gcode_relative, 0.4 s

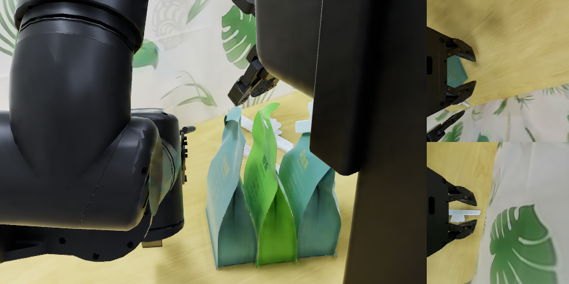R 415 -184 58, 49 8 -87, 19 -98 2, 44. L 186 138 75, 49 -24 -84, 75 -36 55, 61. Camera -552 479 743, 71 -43 -56, -52 -85 0

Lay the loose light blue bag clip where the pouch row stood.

T1 G91 G1 X-0.7 Y-0.2 Z-18.1 A0.0 B0.0 C0.0 S44.8
T2 G91 G1 X0.0 Y0.0 Z0.0 A0.0 B0.0 C0.0 S60.5
